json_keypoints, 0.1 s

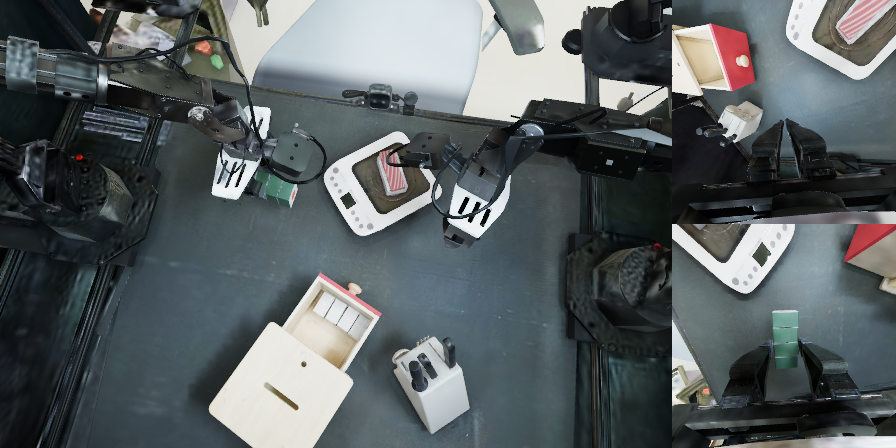R -72 -165 95, 4 25 -97, 99 -13 1, 37. L -6 139 147, 34 -14 -93, -86 37 -37, 0. Camera 178 -6 745, -29 -4 -96, -16 99 0
{"right": {"points": [-77.3, -194.5, 211.3, -100.4, -161.2, 94.7, -43.9, -168.4, 95.4]}, "left": {"points": [-46.6, 155.9, 259.2, -14.9, 142.5, 143.8, 2.2, 135.1, 151.1]}}

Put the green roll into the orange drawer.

{"right": {"points": [-50.2, -169.6, 255.0, -62.3, -135.9, 138.2, -17.4, -144.9, 139.9]}, "left": {"points": [-46.3, 156.0, 259.4, -14.6, 142.4, 144.0, 2.5, 135.1, 151.3]}}
